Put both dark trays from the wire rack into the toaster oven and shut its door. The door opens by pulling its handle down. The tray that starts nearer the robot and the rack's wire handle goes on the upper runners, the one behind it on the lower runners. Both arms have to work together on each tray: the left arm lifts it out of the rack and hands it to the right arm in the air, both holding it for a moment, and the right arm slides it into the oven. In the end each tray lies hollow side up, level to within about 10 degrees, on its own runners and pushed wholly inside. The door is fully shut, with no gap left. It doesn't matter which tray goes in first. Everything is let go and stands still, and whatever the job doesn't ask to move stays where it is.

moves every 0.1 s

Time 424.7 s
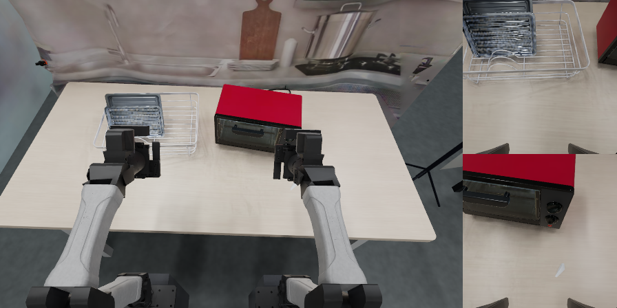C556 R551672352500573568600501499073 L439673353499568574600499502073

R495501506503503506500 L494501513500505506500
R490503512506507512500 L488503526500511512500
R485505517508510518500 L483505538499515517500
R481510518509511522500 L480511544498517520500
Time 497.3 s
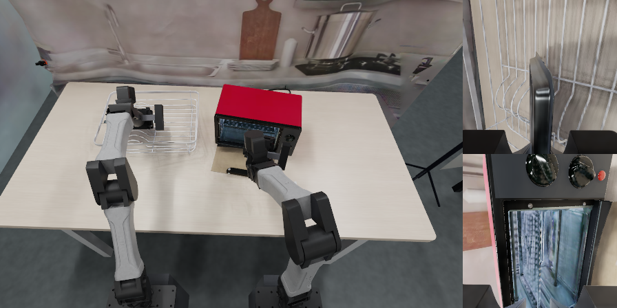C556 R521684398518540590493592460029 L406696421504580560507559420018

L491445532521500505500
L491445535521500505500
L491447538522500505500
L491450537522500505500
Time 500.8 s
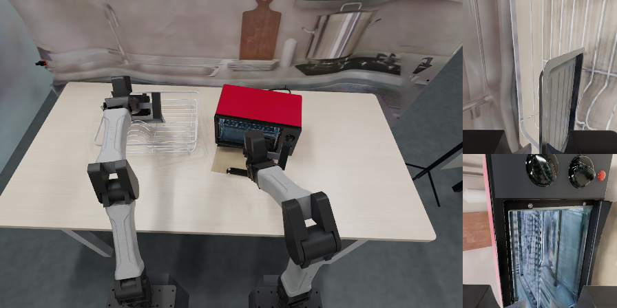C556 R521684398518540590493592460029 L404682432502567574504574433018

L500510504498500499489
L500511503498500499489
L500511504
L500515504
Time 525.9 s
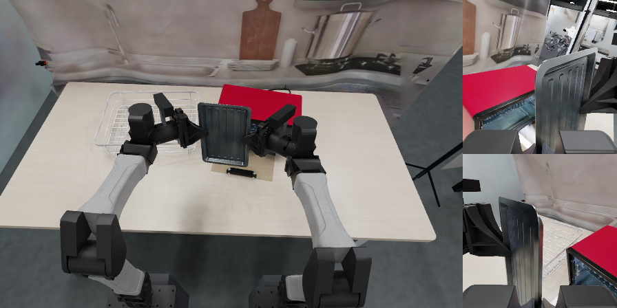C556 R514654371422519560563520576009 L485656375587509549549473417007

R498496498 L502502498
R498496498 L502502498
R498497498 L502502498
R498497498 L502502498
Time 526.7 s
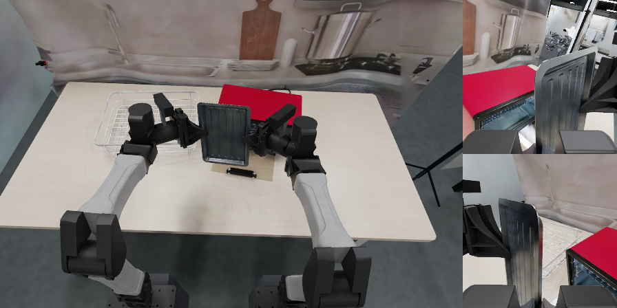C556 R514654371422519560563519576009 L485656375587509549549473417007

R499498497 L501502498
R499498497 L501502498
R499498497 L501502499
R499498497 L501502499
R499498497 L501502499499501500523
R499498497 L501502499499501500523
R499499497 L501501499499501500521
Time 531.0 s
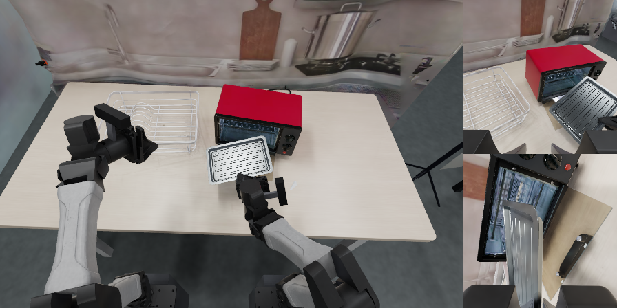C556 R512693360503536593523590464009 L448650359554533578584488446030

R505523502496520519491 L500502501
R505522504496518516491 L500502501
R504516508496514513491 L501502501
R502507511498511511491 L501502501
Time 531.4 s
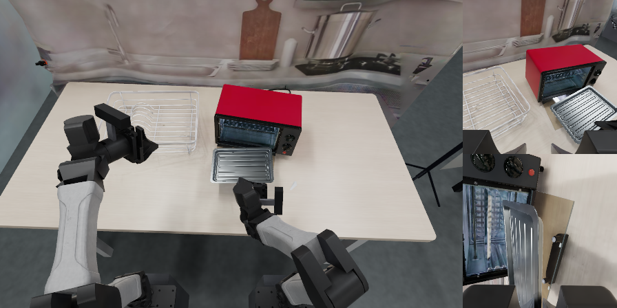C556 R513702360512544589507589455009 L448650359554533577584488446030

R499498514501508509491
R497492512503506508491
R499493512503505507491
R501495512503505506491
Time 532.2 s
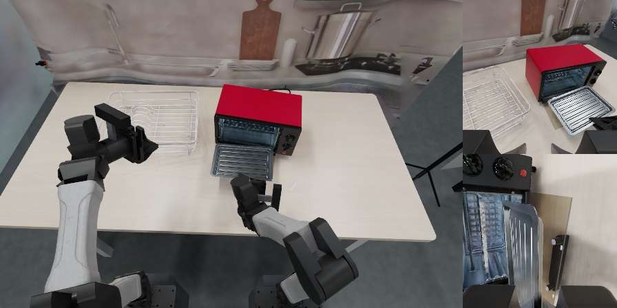C556 R513702365515546587499589454009 L448651359554533577584488447030

R498495506502502504491
R498496504502502504491
R498496504502502504491
R498496504502502504491
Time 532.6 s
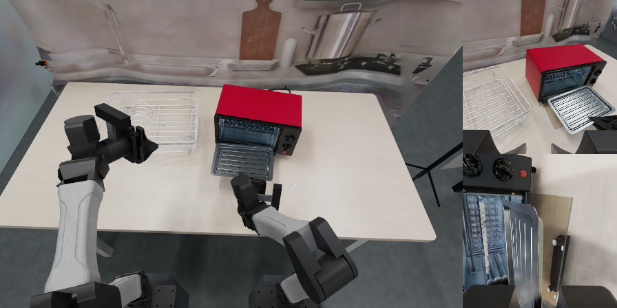C556 R513702366516546587497589454009 L448651359554533577584488447030

R498496504502501503491
R498496503502501502491
R499496502
R499496502
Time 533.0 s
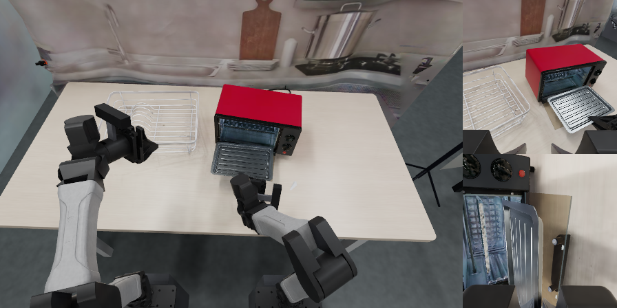C556 R513702366516546587495589454009 L448651359554533577584488446030

R499496502
R499496502
R499497501
R499497501
R499498501
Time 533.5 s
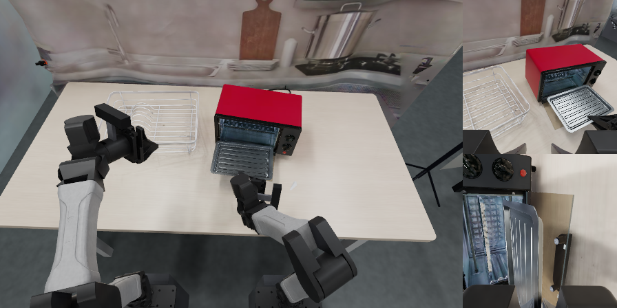C556 R513701367516545588495589455009 L449651359554533577584488446030

hold
hold
hold
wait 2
R501501504
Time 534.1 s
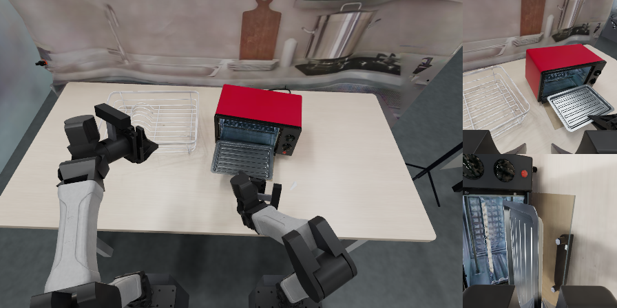C556 R513701367516545588495589455009 L449651359554533577584488446030

R501501509
R501501513501499500491
R502500514
R501500510
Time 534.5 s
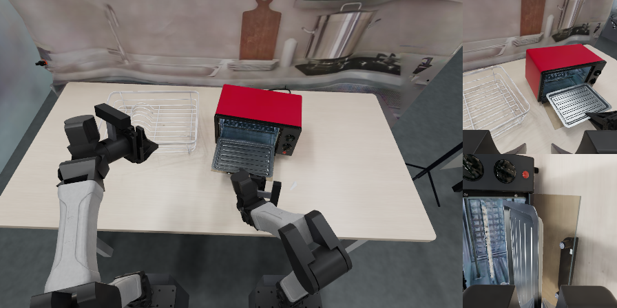C556 R514702371518544588493590457009 L449651359554533577584488446030

R499500509
R497500508500496500491
R498501508499496500491
R498501508499496500491
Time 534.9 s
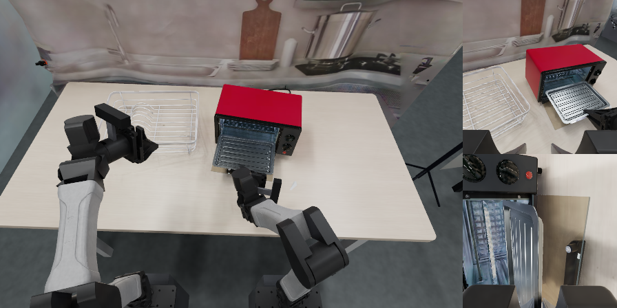C556 R514701373518543588493590458009 L448650359554533577584488446030

R498502508499496500491
R497502508499496500491
R497502505498496500491
R497502502498496500491
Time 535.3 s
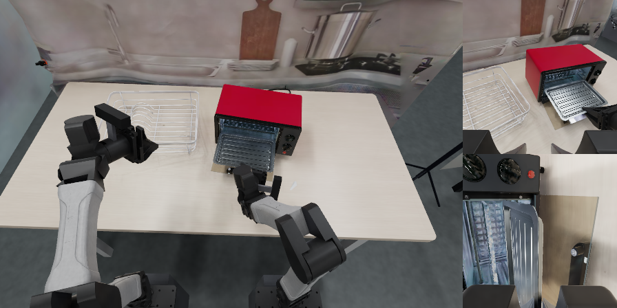C556 R515701376518543589492590458009 L448651359554533577584488446030

R497502500498496500491
R497504498498496499491
R497504498498496499491
R497504498498496499491
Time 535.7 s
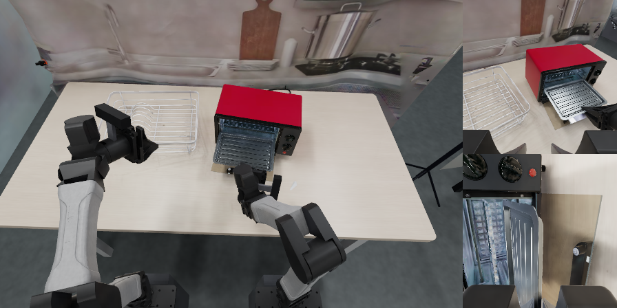C556 R514701376517543589493590458009 L448651359554533577584488446030

R498504498498497500491
R499503498
R499503498
R500503498
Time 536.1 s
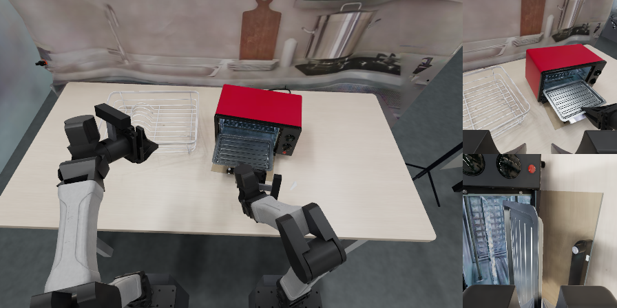C556 R514701376515544589493590457009 L448651359554533577584488446030

R500502498
R501502499
R501502499
R501502499
R501502499
R501502499
R501502499
R501502499
R502503500
R503503502499500499491
R505504504
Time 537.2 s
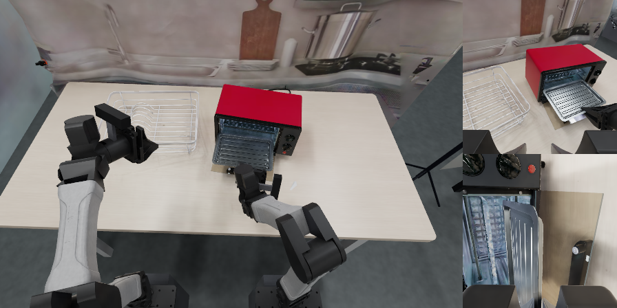C556 R514701376515544589493590457009 L448651359554533577584488446030

R505504505498499498491
R505503508
R503501510
R501498514
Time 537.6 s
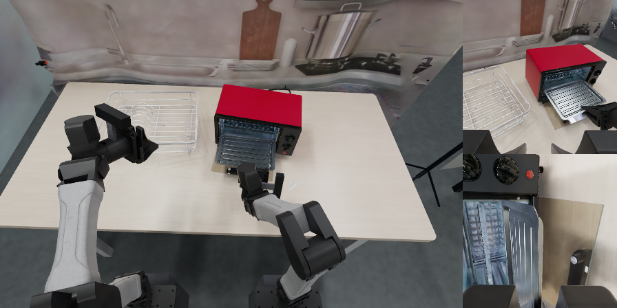C556 R516703378516545588495589455009 L448651359554533577584488446030

R500497516
R500498516
R500498515
R500498513
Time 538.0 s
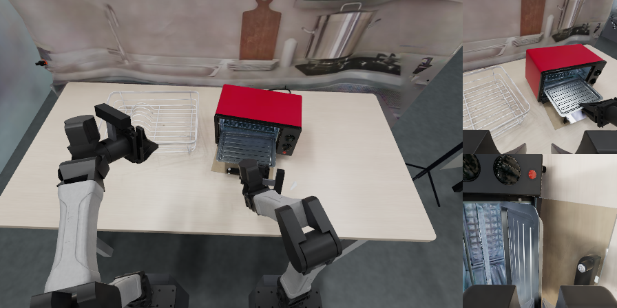C556 R517703381516546587495589454008 L448651359554533577584488446030

R498495514
R498495513
R499496513
R499498510
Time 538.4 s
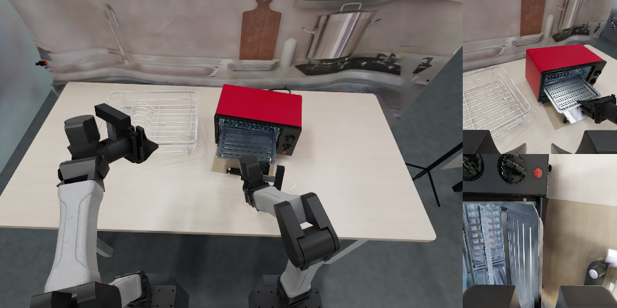C556 R518703385516545588495589455008 L448651359554533577584488446030

R499499506
R498498504
R497497504
R498498504
R498497504
R498498503
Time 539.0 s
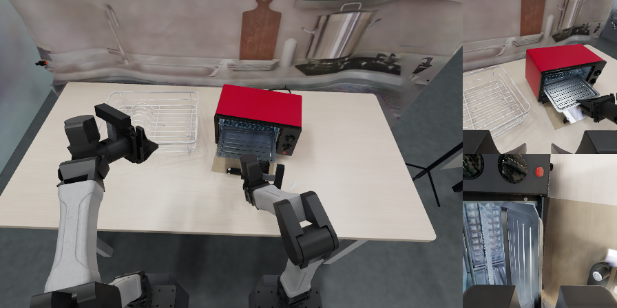C556 R518702386516545588495589455008 L448651359554533577584488446030

R499498502
hold
hold
hold
R500502509499502500492
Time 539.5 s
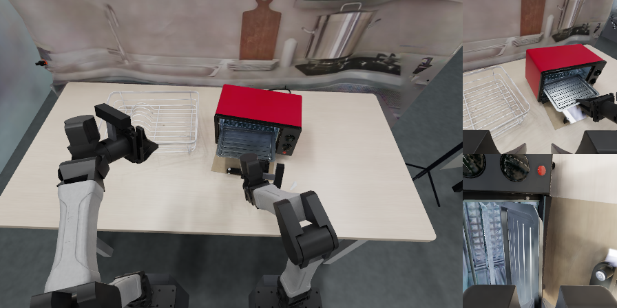C556 R517702386515545588495589455008 L448651359554533577584488446030

R501503518499504500492
R501503527498506501492
R501502528498506501492
R504501531499505501492
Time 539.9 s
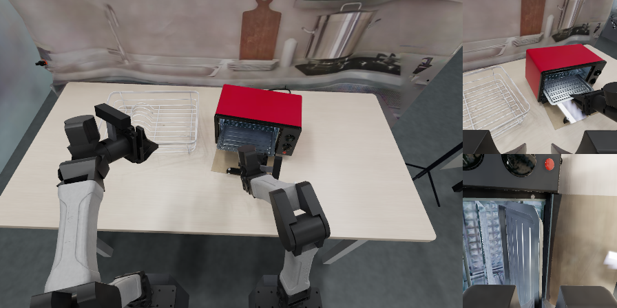C556 R517703395518547587494588454008 L448651359554533577584488446030

R506502533499504501492
R508503535499503501492
R509504535
R508504530
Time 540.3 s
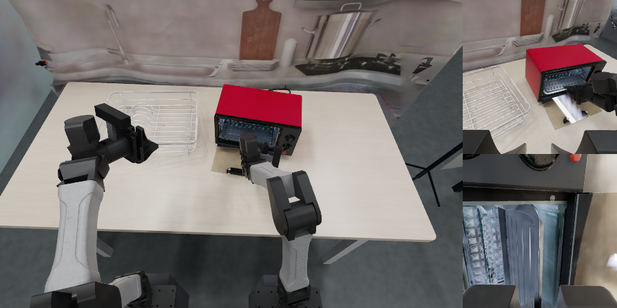C556 R520703408521546586491589455008 L448651359554533577584488446030

R505505524
R504506518
R503506515
R502506508
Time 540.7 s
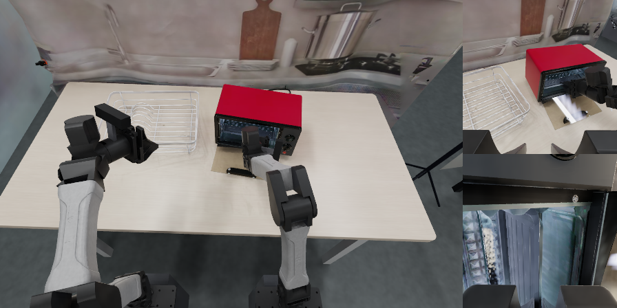C556 R521703415521546586491589455008 L448651359554533577584488446030

R501505503
R501506499498500499523
R501506498498500499523
R501506498498500499521
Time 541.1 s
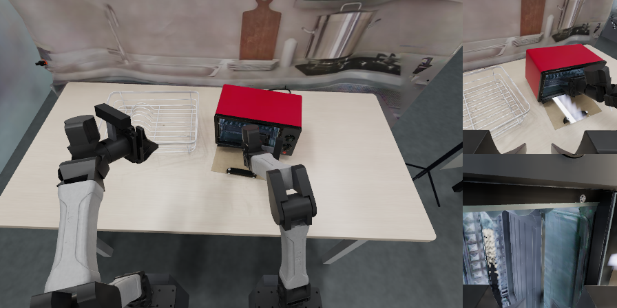C556 R521703416521546586491589455031 L448651359554533577584488446030

R501507497
R501507497
R501507497
R501507497
R497499484
R494491470
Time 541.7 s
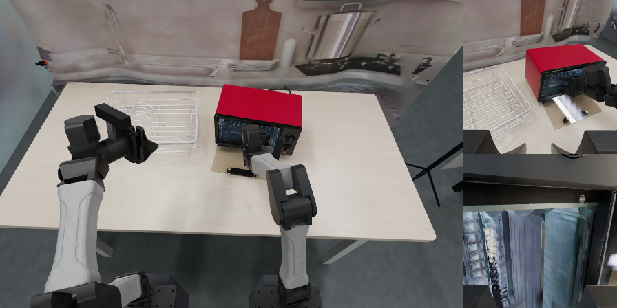C556 R521703416521546586491589455031 L448651359554533577584488446030

R494485457
R495473451
R495471461
R502476462503501501500
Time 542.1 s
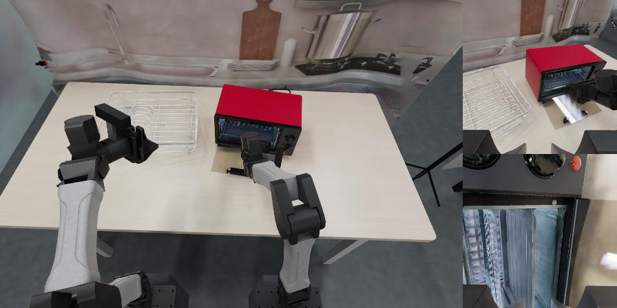C556 R520701403519549585493587451031 L448651359554533577584488446030

R510483459503501501500
R515487453503501501500
R515483455506501502506
R513476459508500503506
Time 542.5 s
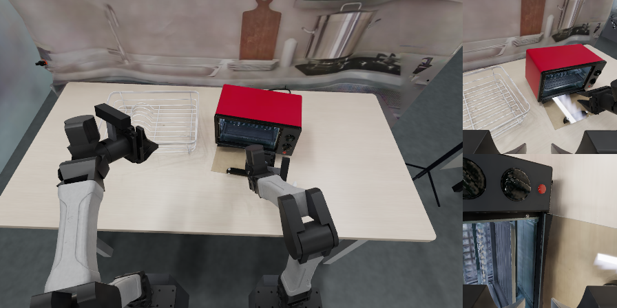C556 R524703388520553583495585447035 L448651359554533577584488446030

R514474460509499503505
R511476472509499503500
R512480471509499502500
R511486468508498502500
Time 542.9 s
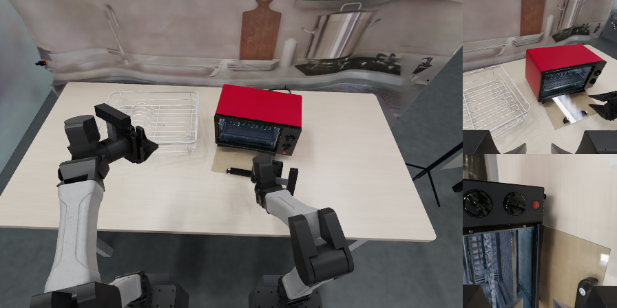C556 R528700379520550584494586450037 L448651359554533577584488446030

R513490461507497502500
R514496466507498502530
R511499475507498502530
R508503482506498502519
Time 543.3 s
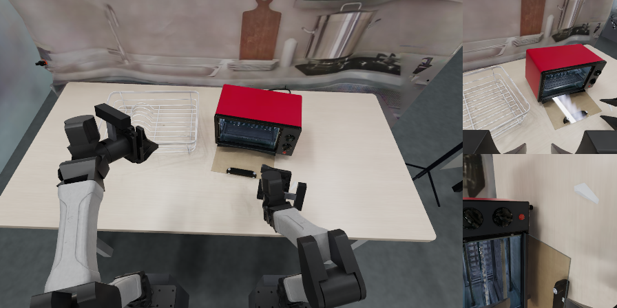C556 R534704366520550584494586450069 L448651359554533577584488446030

R505501486506498502500
R503497492507498502505
R501494496508498503505
R500494499508498503500
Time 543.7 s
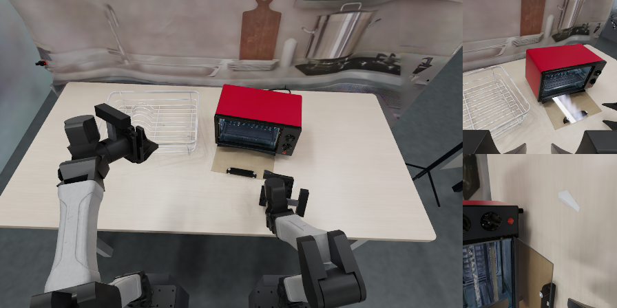C556 R536707364519550585494587450073 L448651359554533577584488446030

R500497499507499502500
R499501499506499501500
R499505499504499501500
R499506500503499501500
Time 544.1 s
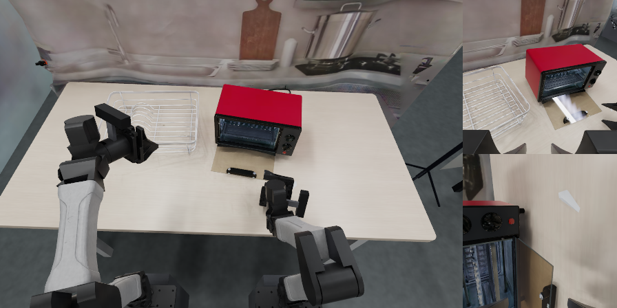C556 R536708364518548586494588452073 L448651359554533577584488446030

R500503500503499501500
R499500499504499501500
R499498498504499501500
R499498497503499501500
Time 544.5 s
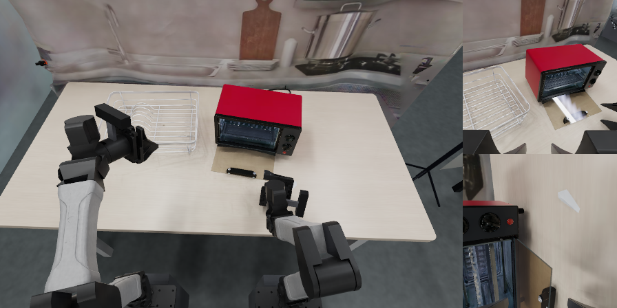C556 R536709365518547586494588453073 L448651359554533577584488446030

R499498496
R499499496
R500499497
R500496499
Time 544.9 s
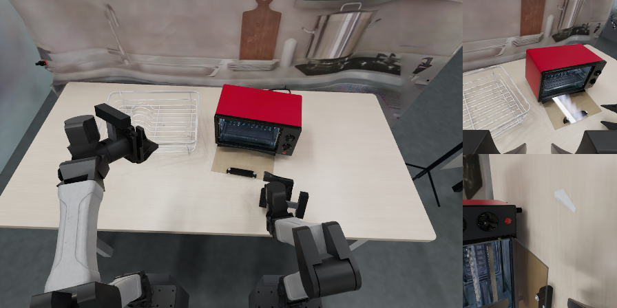C556 R536710364517547587494588453073 L448651359554533577584488446030

R500495500
R500495501
R500496500
R500497500
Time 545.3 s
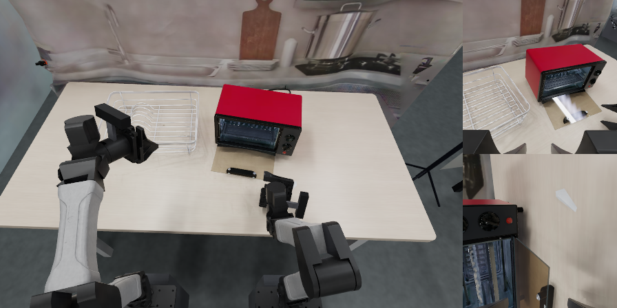C556 R536710364517546587493589454073 L448651359554533577584488446030

R500497500
R500497500
hold
hold
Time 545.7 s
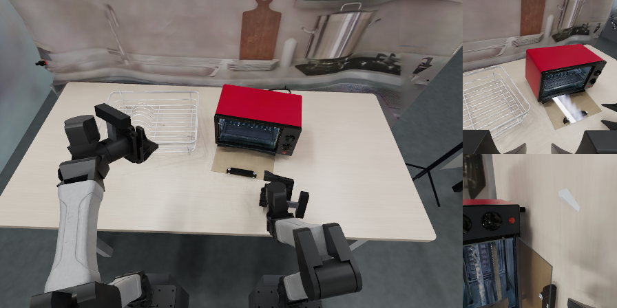C556 R536709364517545588493589455073 L448651359554533577584488446030

hold
hold
hold
R493489503504500499475
R485476507507500499475
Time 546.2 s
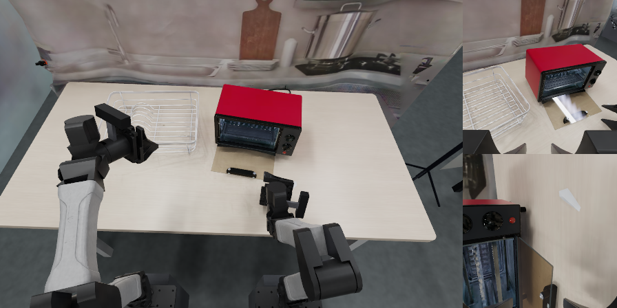C556 R535708364516545588493589456052 L448651359554533577584488446030

R481474520508500499471
R481474534508501499493
R490480535506503499493
R492490539503504499495
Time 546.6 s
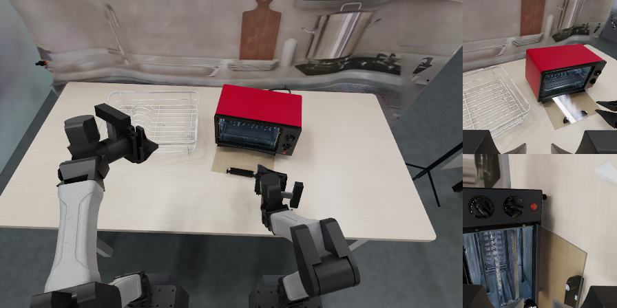C556 R530701372515538591495593462031 L448651359554533577584488446030

R492499540501503499486
R490502542500503499495
R489501544500502499494
R489501545500502499487
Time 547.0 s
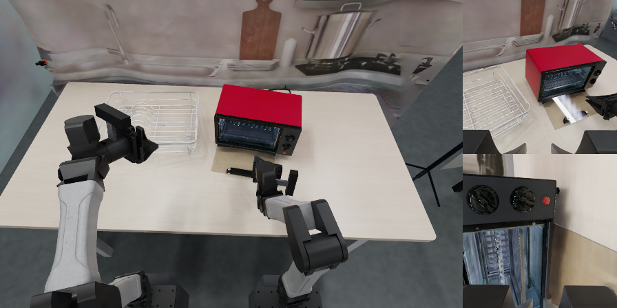C556 R528700384515536592494593464008 L448651359554533577584488446030

R489503543
R490508542497502499496
R490512542496502498488
R493515530495502498500
